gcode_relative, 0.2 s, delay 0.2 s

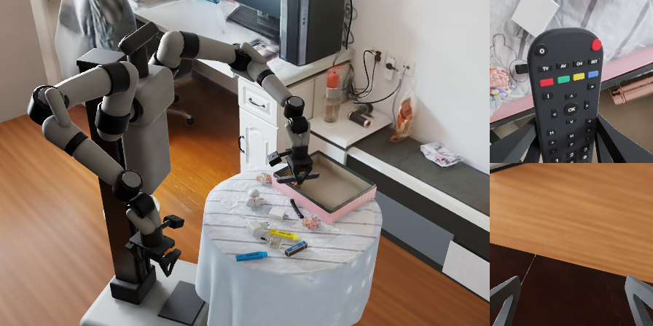R 247 -453 179, -1 0 -100, 98 -22 -1, 89. L 473 141 118, 1 -4 -100, -57 82 -4, 43. Camera 846 -1387 1249, -29 77 -56, 94 35 0

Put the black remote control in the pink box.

T2 G91 G1 X16.9 Y20.1 Z-7.4 A0.2 B0.1 C8.1 S31.9
